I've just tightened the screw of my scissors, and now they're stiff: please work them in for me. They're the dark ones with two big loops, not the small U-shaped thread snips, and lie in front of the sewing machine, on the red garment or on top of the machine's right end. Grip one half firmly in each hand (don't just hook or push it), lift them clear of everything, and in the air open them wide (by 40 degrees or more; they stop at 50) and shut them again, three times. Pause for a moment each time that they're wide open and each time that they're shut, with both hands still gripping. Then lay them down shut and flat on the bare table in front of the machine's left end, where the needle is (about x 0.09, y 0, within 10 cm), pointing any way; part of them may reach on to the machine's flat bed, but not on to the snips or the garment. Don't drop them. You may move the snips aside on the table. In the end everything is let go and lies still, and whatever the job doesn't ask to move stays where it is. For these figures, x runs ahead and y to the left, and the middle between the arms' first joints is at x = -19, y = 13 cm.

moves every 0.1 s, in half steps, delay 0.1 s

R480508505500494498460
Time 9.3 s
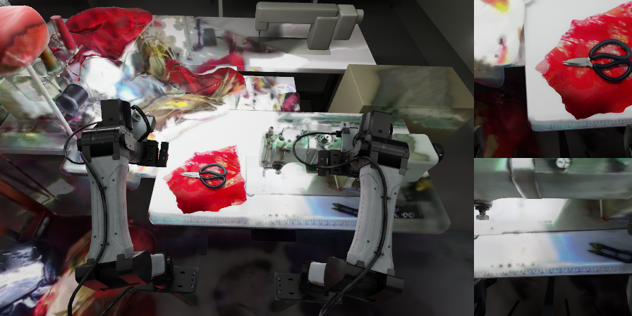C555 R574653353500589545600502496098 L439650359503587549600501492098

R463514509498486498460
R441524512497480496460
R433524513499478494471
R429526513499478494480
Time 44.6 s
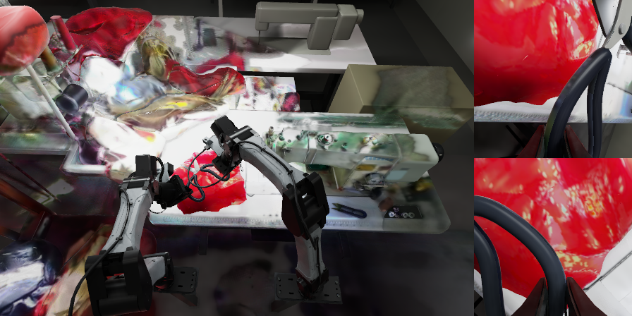C555 R491693376477594523568499574014 L463696352554576536570436531013

R502502486498518500490 L510498501502486502490
R503502473498534500490 L522498499502470502490
R504502465500544500490 L528500498502458500490
R502494466502546500490 L531500502503456494490
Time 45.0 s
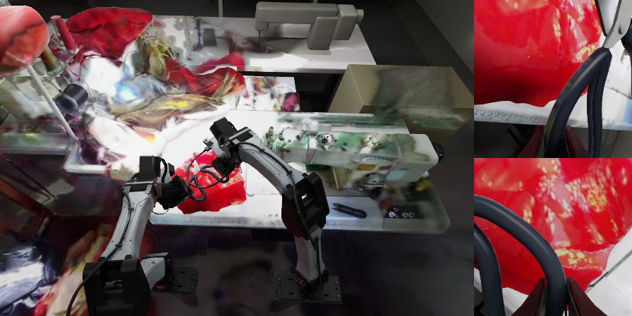C555 R491695373480596522574500567014 L465696351546579540571440538013

R499484478508542503490 L528494511505460489490
R499482490509532505490 L520494516504470487490
R499482492509528505490 L520494516504474485490
R499482492510528503490 L520494516504472485490
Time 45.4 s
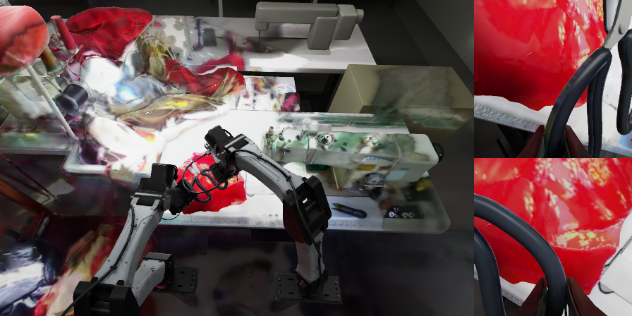C555 R491695369484596524584500555014 L468696351538580547566441547013

R499482490510530503490 L524494513504470485490
R500480488510530503490 L524494513504470485490
R501482492510524503490 L522494511504474485490
R504482497510518501490 L517496510504482485490
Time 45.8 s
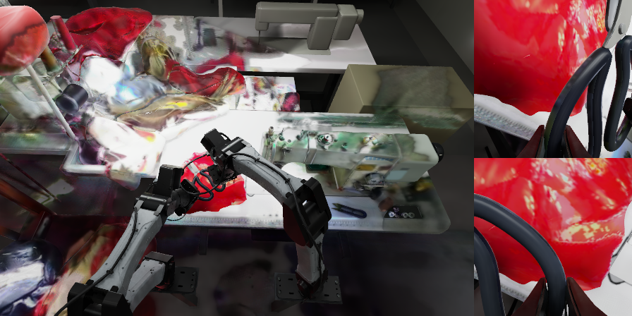C555 R490695367487596525589501545014 L470696351532579552560441554013

R504484501510512501490 L513496510504488485490
R505484505512508500490 L511496509504492485490
R507484505510506501490 L511496509504494485490
R507484505510504501490 L511496509504494485490
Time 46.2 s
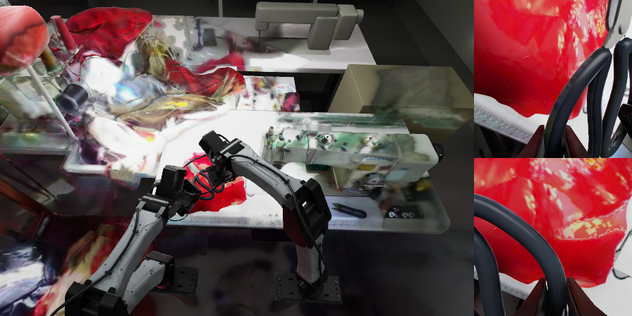C555 R489695366488596526591500542014 L470696351531579553559440555013

R507482505510504501490 L511494509502494488490
R505484505506504501490 L509494507501494490490
R503490504 L504496503499496492490
R500496502 L502500502499496496490
